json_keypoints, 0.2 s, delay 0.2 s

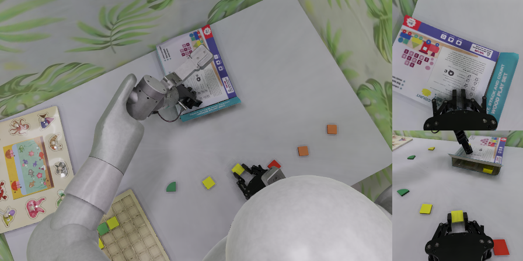R 224 -94 32, 84 30 -44, 34 -94 0, 23. L 476 -65 51, 17 -49 -85, -95 -32 -1, 9. Camera 120 92 1124, 23 -11 -97, -44 -90 0
{"right": {"points": [122.7, -130.0, 84.5, 216.7, -73.2, 31.6, 231.3, -114.1, 31.5]}, "left": {"points": [455.8, -6.0, 153.1, 462.7, -69.5, 50.4, 489.9, -60.4, 50.7]}}

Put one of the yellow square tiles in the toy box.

{"right": {"points": [195.8, -120.9, 104.9, 294.1, -73.9, 52.0, 303.5, -105.1, 52.0]}, "left": {"points": [452.8, -2.9, 144.7, 457.8, -64.4, 40.8, 486.0, -54.9, 40.7]}}
